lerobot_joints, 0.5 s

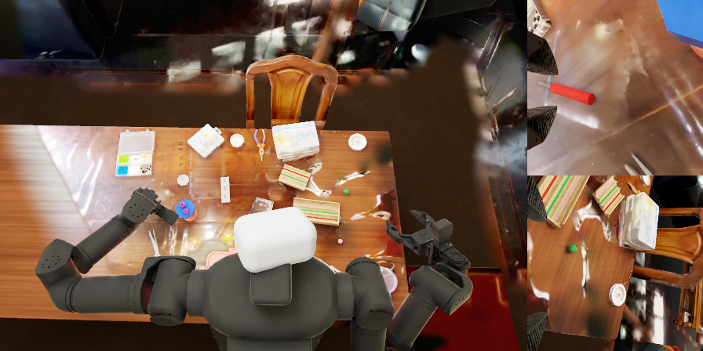R joints 32 -8 -59 -138 -3 43 77, 269 -445 232, 75 31 -58, 38 -93 -1, 92. L joints 19 81 -15 -114 -48 14 -61, 350 506 68, 23 34 -91, -85 52 -1, 33. Camera -5 8 1345, 35 1 -94, 2 -100 -1
{"right_j1.pos": 32.0, "right_j2.pos": -8.2, "right_j3.pos": -59.4, "right_j4.pos": -138.2, "right_j5.pos": -2.6, "right_j6.pos": 42.9, "right_j7.pos": 77.0, "right_grip.pos": 100, "left_j1.pos": 18.9, "left_j2.pos": 81.5, "left_j3.pos": -15.1, "left_j4.pos": -114.0, "left_j5.pos": -47.6, "left_j6.pos": 13.8, "left_j7.pos": -60.9, "left_grip.pos": 36}

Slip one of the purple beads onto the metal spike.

{"right_j1.pos": 32.0, "right_j2.pos": -8.2, "right_j3.pos": -59.4, "right_j4.pos": -138.2, "right_j5.pos": -2.6, "right_j6.pos": 42.9, "right_j7.pos": 77.0, "right_grip.pos": 100, "left_j1.pos": 19.9, "left_j2.pos": 73.5, "left_j3.pos": 4.6, "left_j4.pos": -117.2, "left_j5.pos": -18.4, "left_j6.pos": 7.6, "left_j7.pos": -78.2, "left_grip.pos": 37}
